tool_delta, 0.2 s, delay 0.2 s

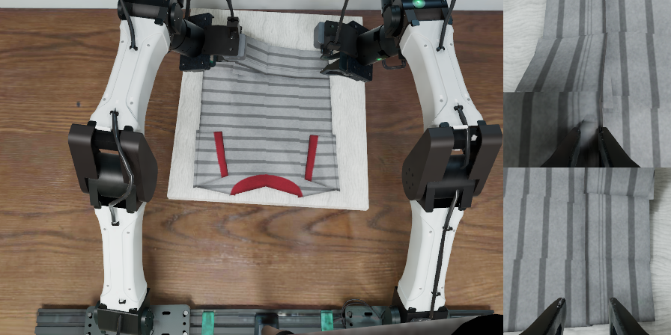R 158 739 477, -61 77 15, 7 -14 99, 29. L -55 732 491, 53 82 23, -7 31 -95, 13. Camera 904, 1 95 33, 100 -1 0

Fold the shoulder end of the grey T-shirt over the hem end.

R487504521502501499501 L500500500500500500487
